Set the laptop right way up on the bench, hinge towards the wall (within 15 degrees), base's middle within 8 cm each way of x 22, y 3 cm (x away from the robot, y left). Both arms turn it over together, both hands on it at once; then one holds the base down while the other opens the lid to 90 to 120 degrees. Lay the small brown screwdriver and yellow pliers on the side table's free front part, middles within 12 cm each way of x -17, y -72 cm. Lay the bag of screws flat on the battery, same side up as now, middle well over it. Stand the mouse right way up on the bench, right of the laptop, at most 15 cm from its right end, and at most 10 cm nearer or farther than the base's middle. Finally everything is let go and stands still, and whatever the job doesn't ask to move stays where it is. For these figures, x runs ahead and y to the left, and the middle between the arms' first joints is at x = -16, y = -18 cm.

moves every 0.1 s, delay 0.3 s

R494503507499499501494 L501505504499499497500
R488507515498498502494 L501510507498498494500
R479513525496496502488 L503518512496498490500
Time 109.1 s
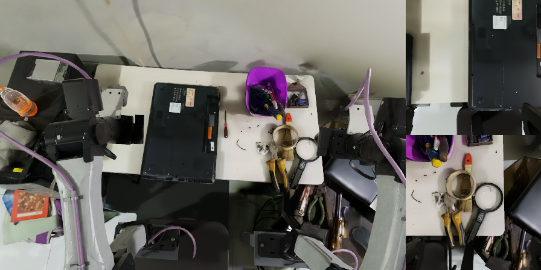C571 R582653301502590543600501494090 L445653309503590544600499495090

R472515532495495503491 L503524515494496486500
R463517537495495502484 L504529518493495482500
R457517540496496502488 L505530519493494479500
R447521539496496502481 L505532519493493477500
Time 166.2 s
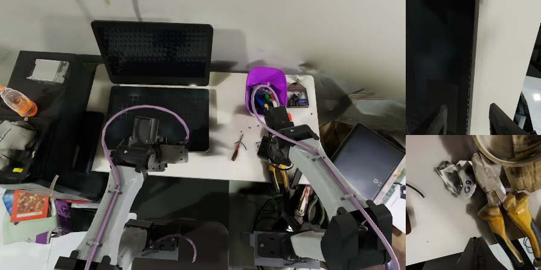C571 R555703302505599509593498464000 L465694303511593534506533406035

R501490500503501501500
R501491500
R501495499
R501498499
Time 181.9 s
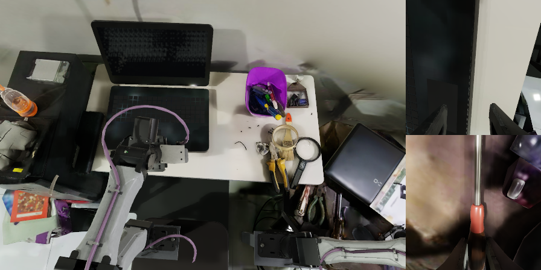C571 R665750236498600501414499450016 L465694303511593534506533406035

R507502501
R507502501
R506495501
R506487501500500499500
R506470501
R506453501500500497500
R493438498500504495524
R481426495500508493524
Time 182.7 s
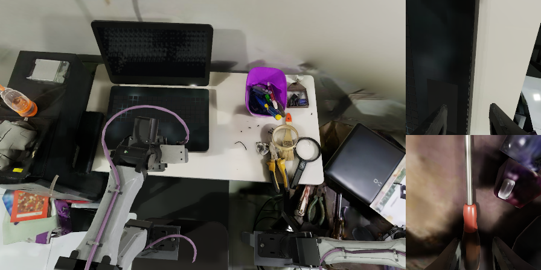C571 R664750236497600500413497450027 L465694303511593534506533406035

R463440493500510497534
R453461493500511502523
R454482493501510506521
R460490494500509507510
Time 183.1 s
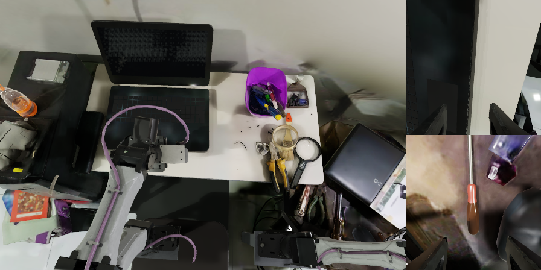C571 R663736236504600501412504453055 L465694303511593534506533406035

R477489497500506503505
R489486498500503500500
R495486499
R497487499
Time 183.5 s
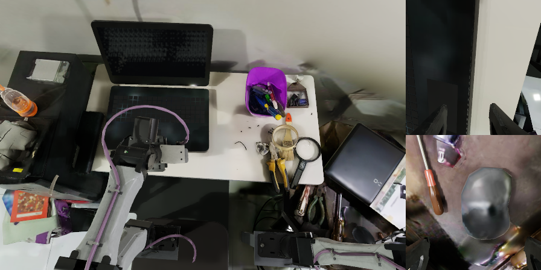C571 R650732234499600501408500462081 L465694303511593534506533406035

R496487499
R497487499
R497489499
R496494499
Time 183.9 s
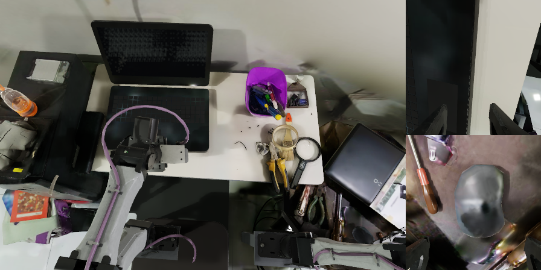C571 R649731234499600501407500463081 L465694303511593534506533406035

R495499499
R496500499
R498500500
hold
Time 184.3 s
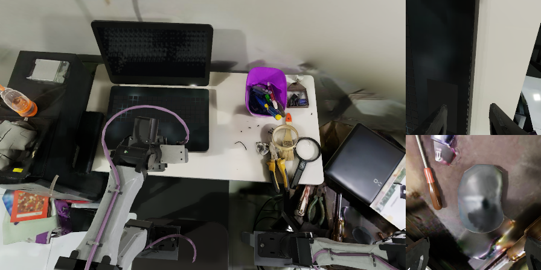C571 R649728233501600501407501464081 L465694303511593534506533406035

hold
hold
R502509500
R503519500
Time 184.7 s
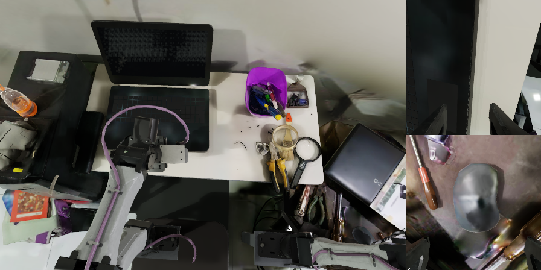C571 R648728233500600501407500464081 L465694303511593534506533406035

R504537500500501500500
R504554500
R501558500
R502551500
R507533500500501497500
R510522500500501496500
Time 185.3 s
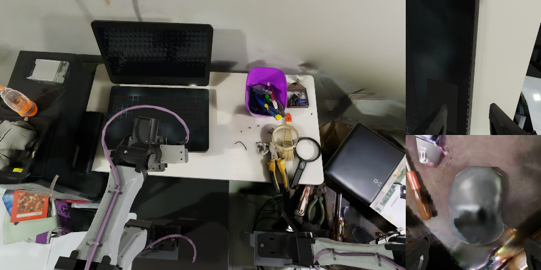C571 R647737233498600501407498464081 L465694303511593534506533406035

R507515500500501497500
R503513500
R499512500500501500495
R498512500500501501495
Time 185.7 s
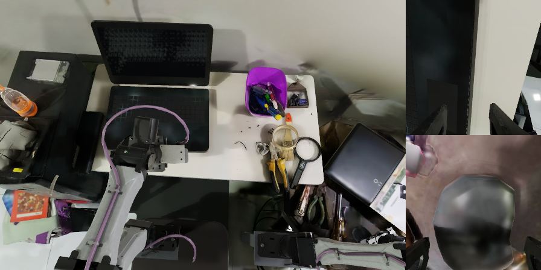C571 R648746233498600501406499465081 L465694303511593534506533406035

R498511500500501501490
R498511500500500501490
R498509500500500501490
R499505500500500501490
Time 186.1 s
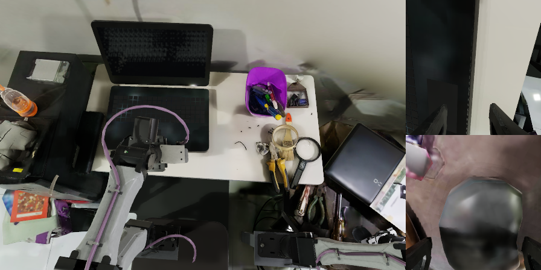C571 R649746233501600501406501465077 L465694303511593534506533406035

R501502500500500500490
R501501500500500500495
R501501500500500500495
R501493500500500500495
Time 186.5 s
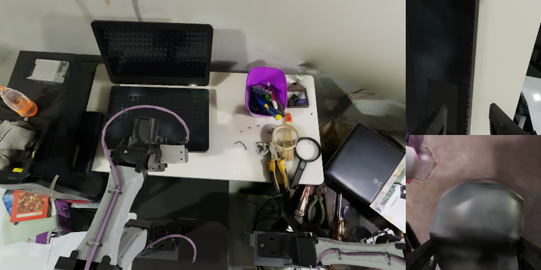C571 R648749233500600501406500466066 L465694303511593534506533406035

R502485500500500500505
R502463500
R502442499
R500417510500495498500
R496403520500490497500
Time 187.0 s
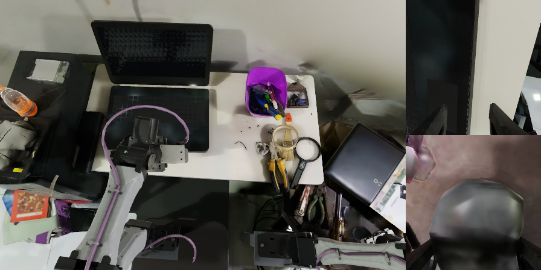C571 R648749233499600501406499466065 L465694303511593534506533406035

R482410542500478500500
R469423562499467503500
R455439572499459505500
R448446572498455505500
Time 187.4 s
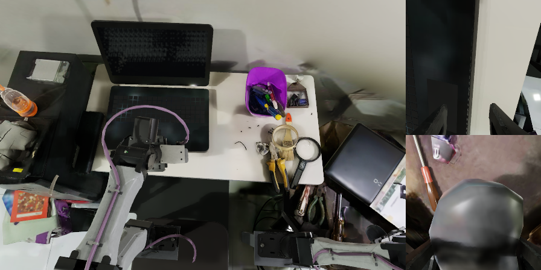C571 R649731235502600501407502464065 L465694303511593534506533406035

R442450566498453503500
R439451563499451501500
R431455556499449500500
R426458550500448500500
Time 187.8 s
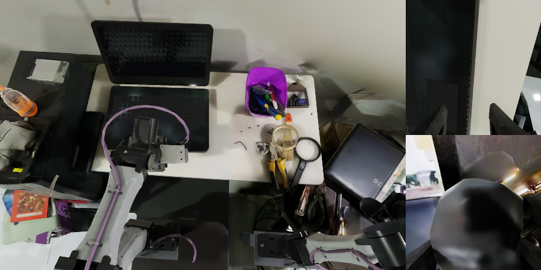C571 R640712257500600501427501431066 L465694303511593534506533406035

R421465544500445499500
R419470540500443499500
R416478535500441499500
R415484531500441499500
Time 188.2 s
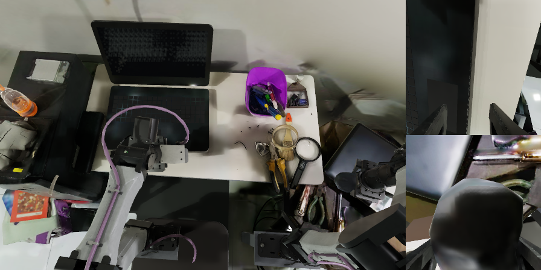C571 R618701279499600500474500404066 L465694303511593534506533406035

R414487524501440499500
R413487518502440499500
R413487517503442499500
R414486519503443499500
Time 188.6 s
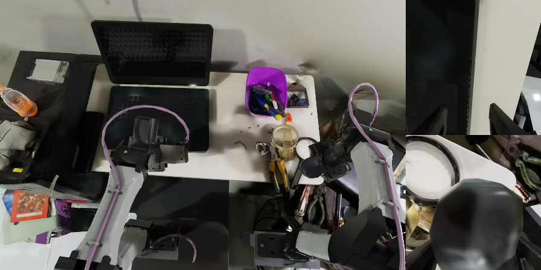C571 R586697294498600498544499410066 L465694303511593534506533406035

R419488533504450499500
R424492544504457500500
R429502550503465500500
R430509551503470500500
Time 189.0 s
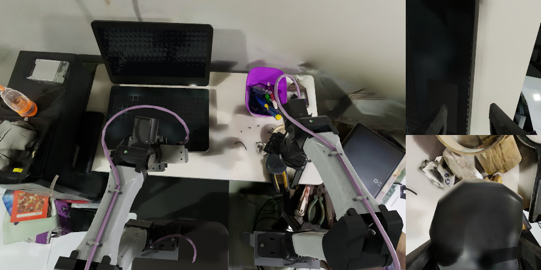C571 R555696300499600499589500454066 L465694303511593534506533406035

R440524544500477499500
R450535538499484498500
R467537532500491499500
R477535530503495500500
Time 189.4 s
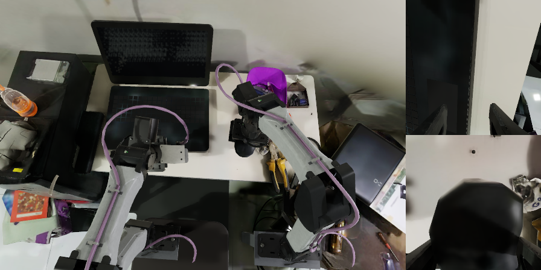C571 R530701316499600499599501489066 L465694303511593534506533406035

R487525522504497501500
R490518517506497502500
R493508511505497501500
R495503507505497501500
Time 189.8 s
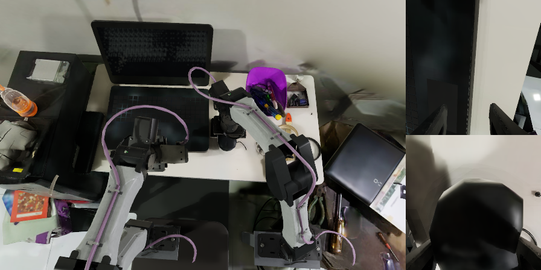C571 R520715324502600495600498498066 L465694303511593534506533406035

R497500502503497500500
R498500500502497500500
R499499499501497499514
R499499498501498499512
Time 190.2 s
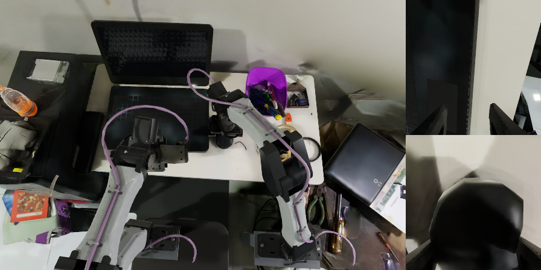C571 R518721328500600498600500498066 L465694303511593534506533406035

R499498498501498499507
R500498498
R500496499
R499496500
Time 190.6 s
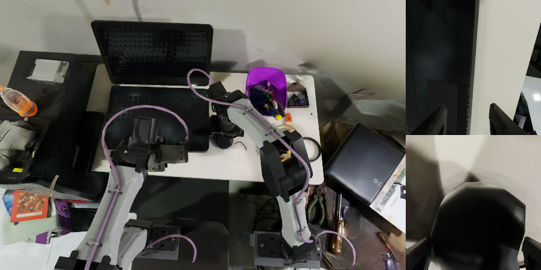C571 R517722328500600499600500498077 L465694303511593534506533406035

R499487501
R499479502
R502459499501499501500
R505441497503500502500
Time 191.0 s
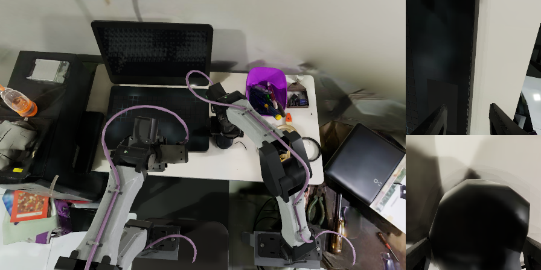C571 R517722327501600499600499499077 L465694303511593534506533406035

R524436477
R542436459502501501500
R560449445500500500500
R569464444
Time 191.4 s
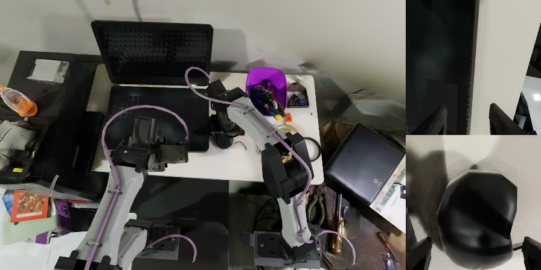C571 R518715326501600499600499501077 L465694303511593534506533406035

R572481448498498500500
R572490452499496500500
R563495460500495501500
R555498467502493501500
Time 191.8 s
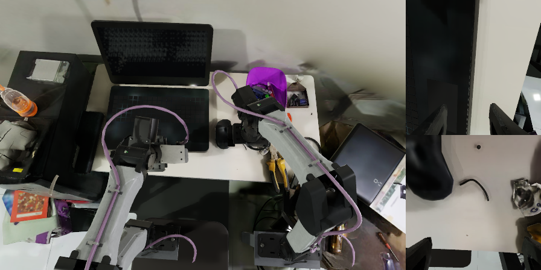C571 R536700310501600500600499499077 L465694303511593534506533406035

R538499478503493501500
R528500485503493501500
R514499495503494501500
R506498500503496501500
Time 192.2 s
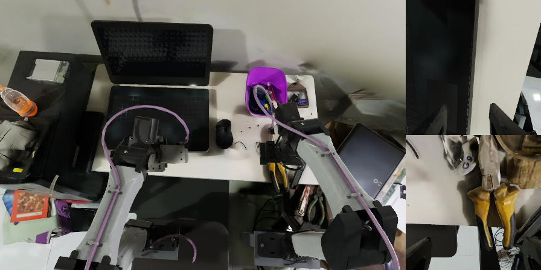C571 R559700296501600497600499499077 L465694303511593534506533406035

R501496502503498501500
R501496502503499501500
R501496501
R501496501
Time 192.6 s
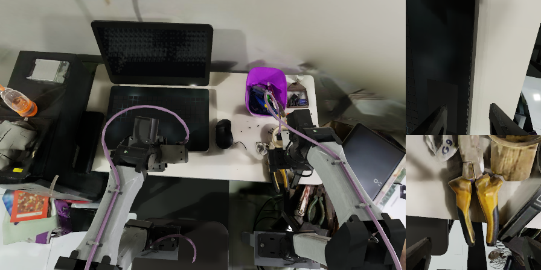C571 R563700293501600497600499505077 L465694303511593534506533406035

R501496501
R500498501
hold
hold
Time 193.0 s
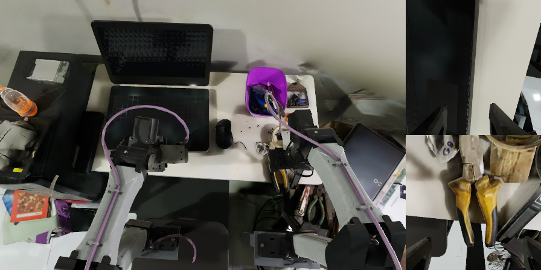C571 R564700294501600499600499506077 L465694303511593534506533406035

hold
R499509501
R499518503
R499536503499499500500
R499549505500498500500
R499552505
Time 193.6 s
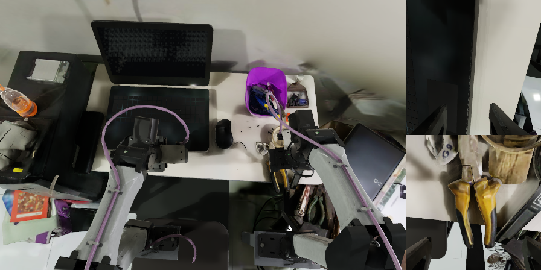C571 R564701294501600500600499506077 L465694303511593534506533406035

R499545506501497501500
R499528510504498501500
R499518510504498501500
R498511508
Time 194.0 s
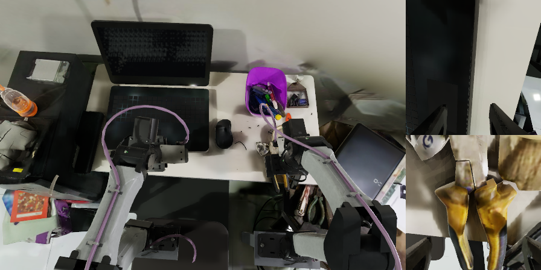C571 R564714292501600497600499507077 L465694303511593534506533406035

R498508504
R498507501499500500495
R498507499498500500495
R498506498497500500490
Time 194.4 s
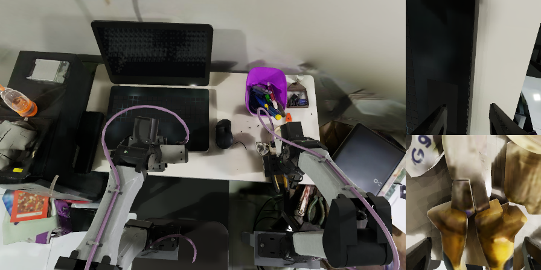C571 R564719294501600501600499508077 L465694303511593534506533406035

R499506498497500500490
R499504498498500500490
R499501500499500500490
R500500500500500500490
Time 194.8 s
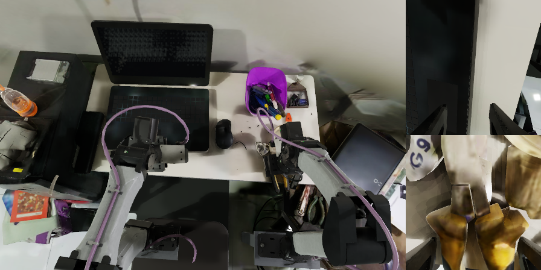C571 R564720294501600501600499509067 L465694303511593534506533406035

R500500500500500500490
R499500500500500501495
R500500500500500500495
R497497493500500500495
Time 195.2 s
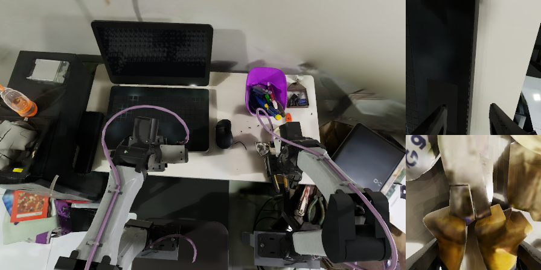C571 R564721294501600500600499509059 L465694303511593534506533406035

R495494486501500501505
R494477473499500500500
R494460460
R502435474500501500500
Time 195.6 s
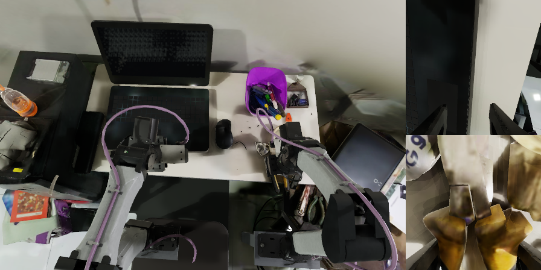C571 R564721294501600500600499509059 L465694303511593534506533406035

R511422489503502500500
R540438502
R567459506501502499500
R585483491497501499500
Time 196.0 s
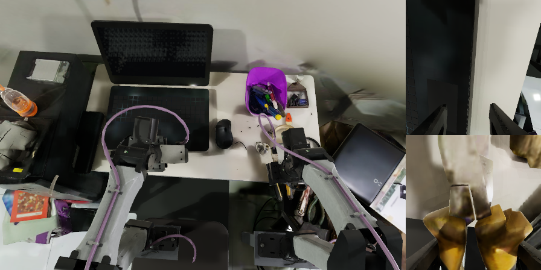C571 R563709286500600501600499509059 L465694303511593534506533406035

R586496479493497500500
R582502470495494501500
R580503467497492500500
R577506462500491499500
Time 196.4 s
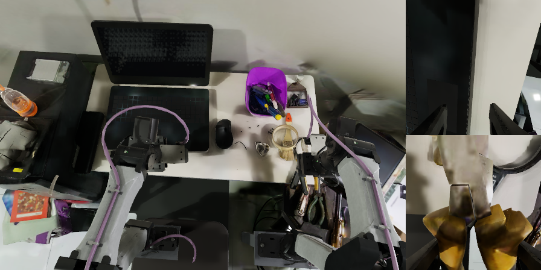C571 R585697289500600503600500496059 L465694303511593534506533406035

R577508461502491497500
R573514455503491496500 L509501500499505501500
R569518450503491495500 L518503500499509503500
R560522442502492495500 L538503502497519507506
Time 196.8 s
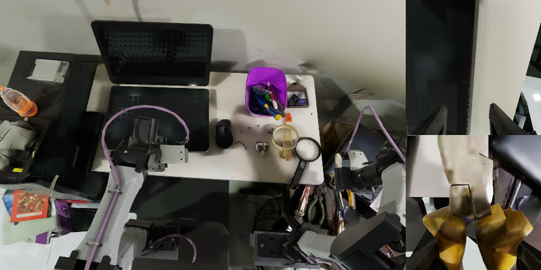C571 R611702276496600497600504491059 L465694303511593534506533406035

R554526437502492495500 L553501505497527510506
R543532432501492495500 L569496511499534513509
R535538430501492496500 L576494512500537515506
R524549440500492497500 L581495512501538516509
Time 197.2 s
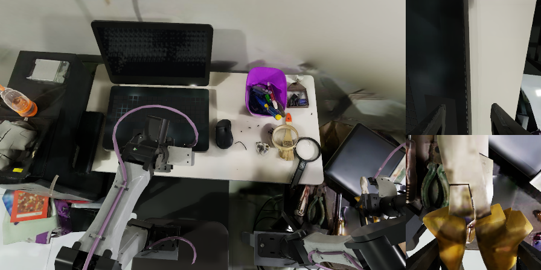C571 R632710258496600499599504489059 L473696303512595529493530405039

R519557450500492496500 L581497512501538516506
R514560472500492496500 L579503511500536517509
R512557489500493495500 L578508510500536518506
R514545499500494494500 L576512507499537518508
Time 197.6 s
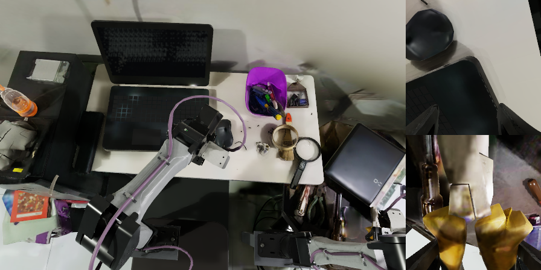C571 R642725235495600501599505488059 L501694308512596523452526416050

R514534500500496493500 L574515504499538519505
R513520500500497494500 L561519501498536519507
R510512500500498495500 L549524498497534519500
R507505501500498497500 L526526494496528519500
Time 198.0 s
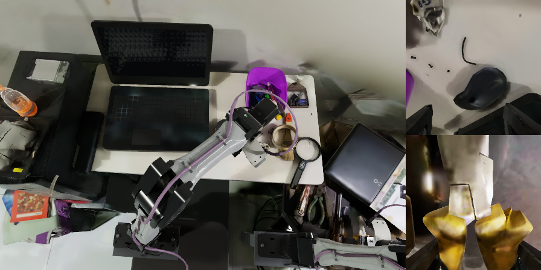C571 R642744230494600501600506492059 L532696315509597521421520441060

R503502501 L511525493495524517500
R501500501500498499514 L495518491495516515500
R499500501500498500513 L490510492496510511500
R499500501500498500509 L488507492497505509500
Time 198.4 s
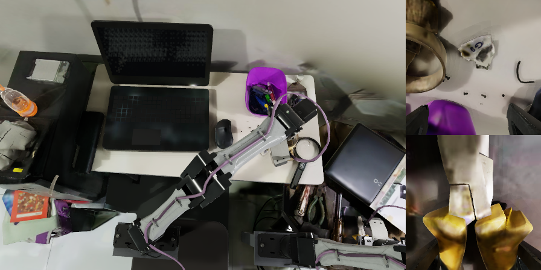C571 R645748230499600501600501493059 L553701318506598520406513467065

R497500501 L490506494498503507500
R497500501 L493506495499502506500
R497500501 L494506496499502505500
R500490501 L496506496499502504500
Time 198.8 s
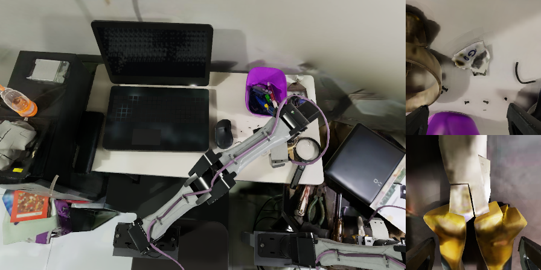C571 R646748230500600501600500493071 L553704317500599517403504478065

R503480500 L497506497499502503500
R505457500 L499504498
R509434499 L500502499
R508421499
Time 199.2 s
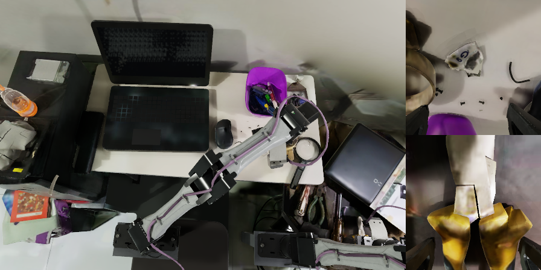C571 R645748230499600501600501494072 L552705316497599516402501479065

R499421500
R487440500500501504500
R480456500500501507500
R482475500500501507500
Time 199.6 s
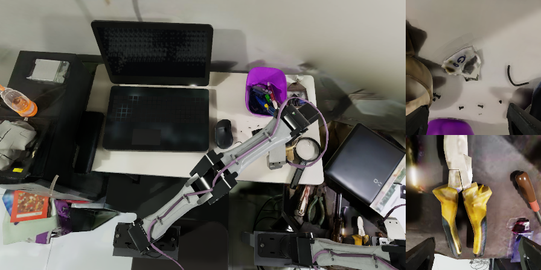C571 R649733230503600501600497495072 L552706315496599515402499480065

R488485500500501505500
R495490500
R500490500
R503491499
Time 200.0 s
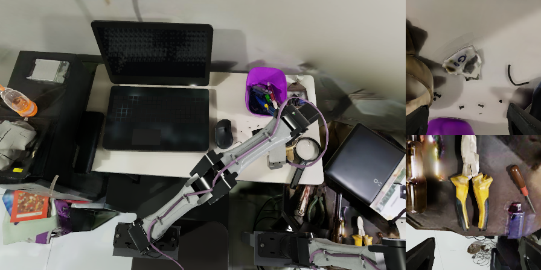C571 R646719230500600501600500495072 L552706315496599516402499480065

R503493499
R502497499
hold
hold
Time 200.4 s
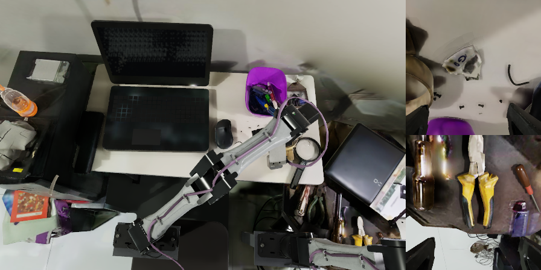C571 R645716230498600501600502495072 L552706315496599516402499480065

hold
L500500498499487497500
L501501496497475495500
L502503493495455491505
L502505491492439488505
L502508490490428485505
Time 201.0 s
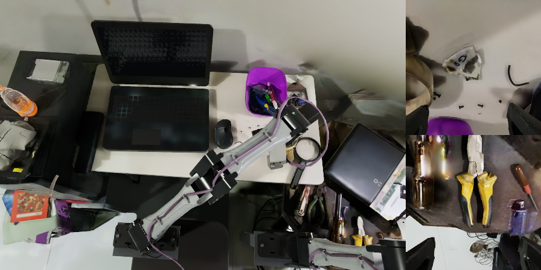C571 R645716230499600501600501494072 L552706315496599515403500476065

L504506491490422483500
L507500496491421481500
L511493503494421479500
L513493510496430480500
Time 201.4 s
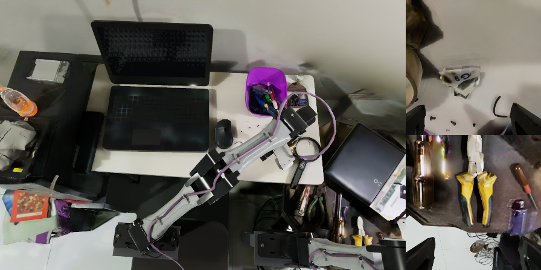C571 R645716230499600500600501494072 L551712312495600507428501431071

L513497513497439482500
L514503515498456485500
L512506514499470488500
L511506513500482491500
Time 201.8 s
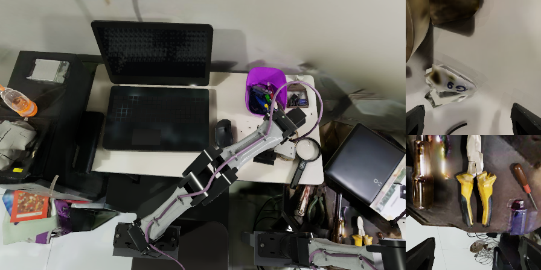C571 R645716230499600500600501494072 L550716311503600501490501401072

L509509510501490493500
L506512507500494495500
L502517504500495497500
L501517503499496497500
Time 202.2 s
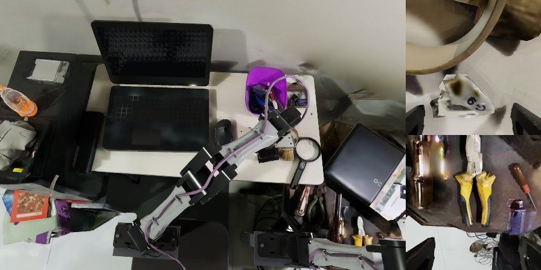C571 R645716230499600500600501494072 L552719313510599502518500402072

L500518503499497498500
L500517502499497498500
L499518502
L500518502500497499495
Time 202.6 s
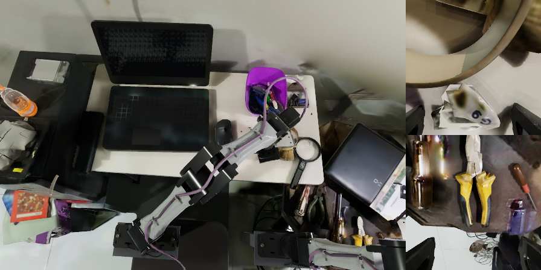C571 R645716230499600500600501494072 L553722314512599503520500402072

L499518503500497500495
L499518503500497500490
L498518503500498501490
L498518502500498501490
